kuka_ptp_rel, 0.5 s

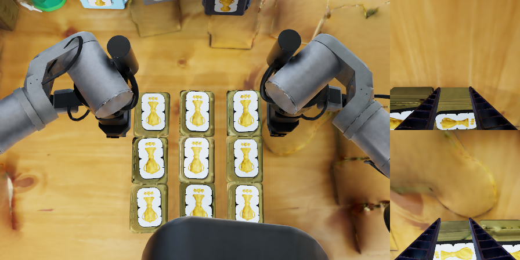R joints -56 -34 54 -77 -59 80 44, 392 -120 33, 0 0 -100, -100 -8 0, 51. L joints -48 46 -52 -92 60 82 -55, 362 172 39, -1 0 -100, 100 9 -1, 51. Camera 136 10 1130, 19 2 -98, 9 -100 0

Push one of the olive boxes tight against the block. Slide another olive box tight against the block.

R: GRIP(49.8)
L: PTP_REL {A1 -0.22, A2 -1.30, A3 -0.48, A4 1.27, A5 -0.74, A6 -0.43, A7 -0.10}
L: GRIP(50.0)
